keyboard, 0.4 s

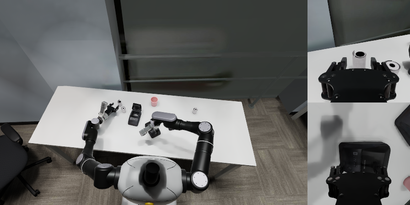R 39 1282 611, -6 98 21, -50 -21 84, 66. L -303 1275 829, 44 25 86, 89 0 -46, 47. Camera 1349, 2 83 56, 100 -3 0

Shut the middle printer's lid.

-
